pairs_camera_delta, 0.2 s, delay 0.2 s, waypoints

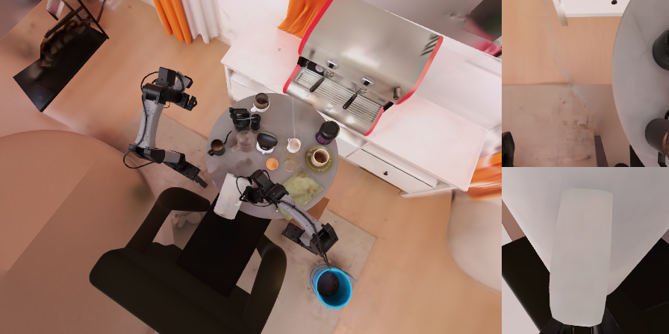R -39 154 1068, -71 31 63, 70 26 66, 15. L -312 -332 1068, 23 -19 95, 87 48 -12, 98. Camera 1263, 0 -25 -97

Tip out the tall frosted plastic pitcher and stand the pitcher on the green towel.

R: position x=-7 y=+13 z=+4 rotation rx=-9.3 ry=+3.2 rz=+6.5 grip=-15 | L: position x=+0 y=+0 z=+0
